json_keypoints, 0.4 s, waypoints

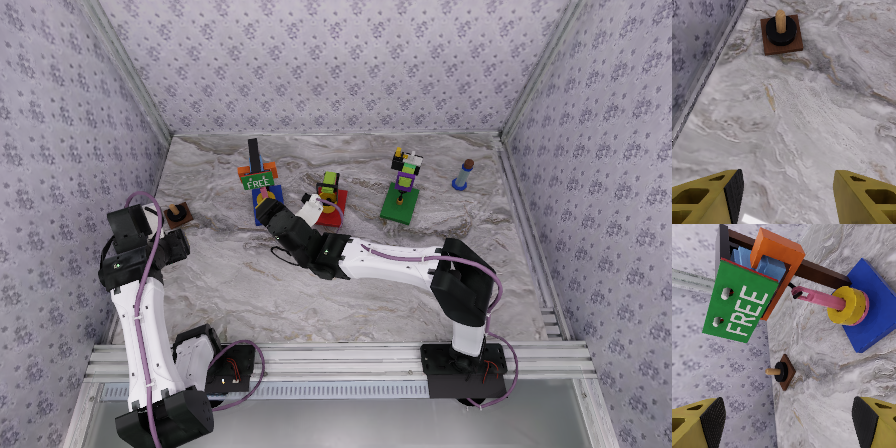R 296 149 208, 77 49 -40, -12 -50 -86, 66. L 214 388 209, 57 22 -79, 36 -93 0, 47. Camera -169 -1 957, 50 0 -86, 0 -100 -1
{"right": {"points": [203.8, 89.4, 255.6, 301.6, 170.2, 244.3, 291.3, 127.2, 171.1]}, "left": {"points": [145.1, 361.2, 303.3, 225.8, 356.8, 208.5, 201.5, 419.3, 208.6]}}

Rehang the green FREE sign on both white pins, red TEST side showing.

{"right": {"points": [229.2, 95.7, 235.7, 325.5, 178.1, 248.1, 313.1, 161.1, 165.7]}, "left": {"points": [144.9, 361.6, 303.7, 225.7, 357.5, 209.0, 201.4, 419.8, 209.2]}}
